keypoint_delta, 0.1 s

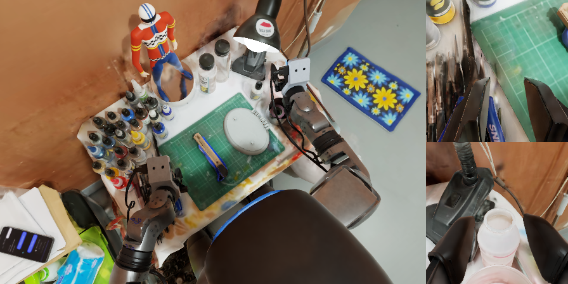R 190 660 398, -21 26 94, 98 1 22, 44. L -109 692 104, -1 77 64, 99 -9 12, 29. Camera 739, 0 97 25, 100 0 0

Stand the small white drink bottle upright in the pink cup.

R501499502500498500500497500 L452505452534489500524485524
